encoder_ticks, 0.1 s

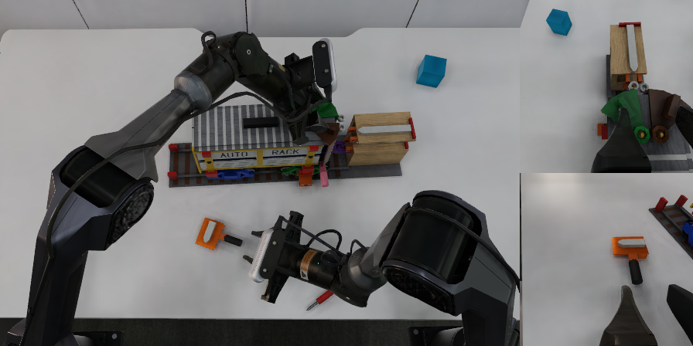R joints 58 121 -25 -1 -53 -16, 188 17 49, 37 70 -61, 92 -35 17, 40. L joints -35 133 -117 -37 58 68, 395 -104 192, 3 -64 -77, -100 -4 0, 51. Camera 11 5 845, 38 0 -92, -2 -100 -1
2707,3422,1761,2037,1441,1866,40,1651,3561,715,1629,2709,2824,51

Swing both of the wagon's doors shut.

2707,3422,1761,2037,1441,1866,40,1650,3564,713,1632,2712,2821,50
